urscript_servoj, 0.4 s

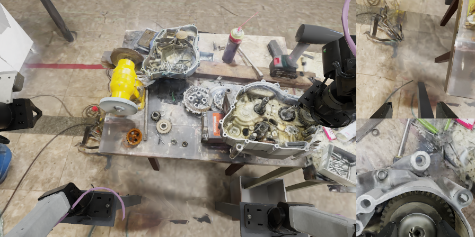R joints 2 84 83 -77 18 43, 286 -353 229, 20 -31 -93, -70 -71 9, 28. L joints 26 63 72 -75 7 15, 216 394 251, 40 6 -91, 17 -99 0, 30. Camera 51 3 723, 35 2 -93, 7 -100 0
servoj([0.0311, 1.4655, 1.4399, -1.3474, 0.3224, 0.7580]) # right
rq_move(176) # right
servoj([0.4505, 1.1075, 1.2531, -1.3136, 0.1168, 0.2625]) # left
rq_move(169) # left

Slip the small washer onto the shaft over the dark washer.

servoj([0.0297, 1.4743, 1.4246, -1.3450, 0.3205, 0.7569]) # right
rq_move(255) # right
rq_move(167) # left
